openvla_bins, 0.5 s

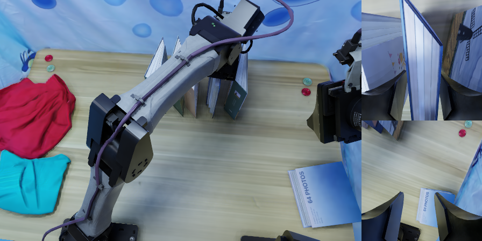R 272 -5 483, -14 -28 95, 97 -25 7, 46. L 89 -129 692, 5 -15 99, 99 16 -3, 47. Camera 730, -4 -37 -93

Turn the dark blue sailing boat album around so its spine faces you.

128 128 128 128 128 128 132 130 128 128 128 127 129 114
